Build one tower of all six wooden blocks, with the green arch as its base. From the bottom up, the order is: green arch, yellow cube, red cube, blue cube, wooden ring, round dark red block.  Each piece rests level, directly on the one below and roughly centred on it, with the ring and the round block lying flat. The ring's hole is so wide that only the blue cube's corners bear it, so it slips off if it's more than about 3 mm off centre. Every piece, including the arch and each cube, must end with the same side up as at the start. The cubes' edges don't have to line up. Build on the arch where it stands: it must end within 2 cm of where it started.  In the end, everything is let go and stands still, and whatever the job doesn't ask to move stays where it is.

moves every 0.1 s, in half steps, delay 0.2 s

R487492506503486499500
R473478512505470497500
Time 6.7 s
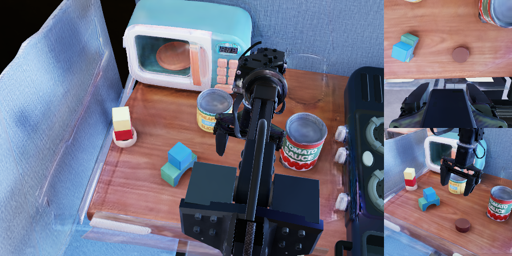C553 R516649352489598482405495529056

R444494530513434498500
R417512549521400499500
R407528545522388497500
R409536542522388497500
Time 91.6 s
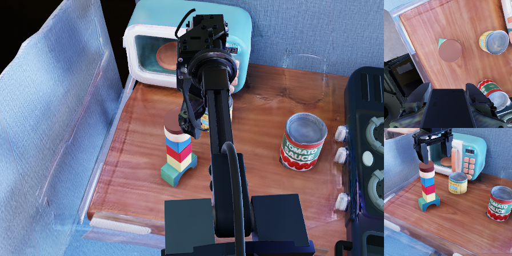C553 R502633353500600502444501417055

R504496493
R504496493
R504496493
R504496495
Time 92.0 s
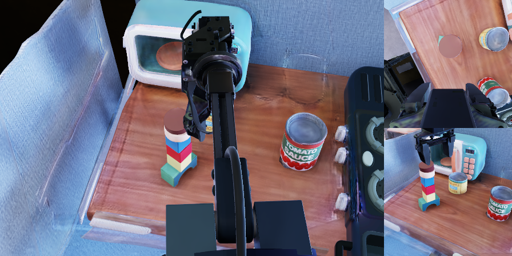C553 R503633352500600502444502417055

hold
hold
hold
hold
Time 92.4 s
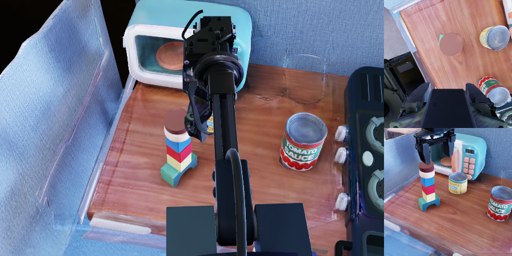C553 R503632352500600501443501418055

hold
hold
hold
hold
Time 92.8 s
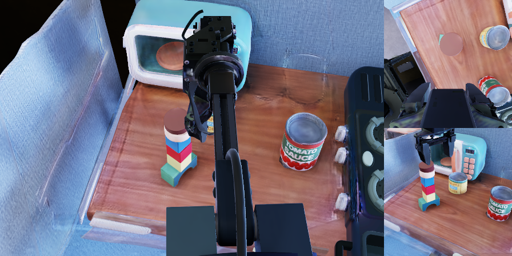C553 R503632352500600501443501418055

hold
hold
hold
hold
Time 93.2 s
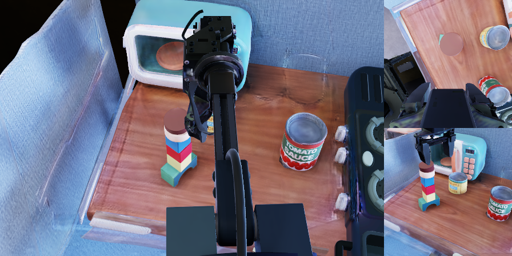C553 R503632352500600501443501418055

hold
hold
hold
hold
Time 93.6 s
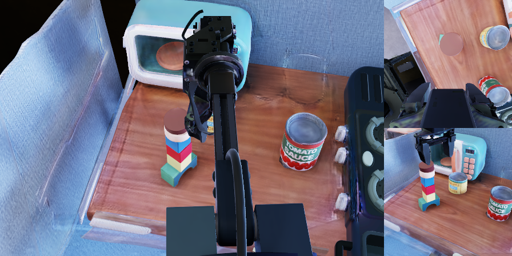C553 R503632352500600501443501418055

done
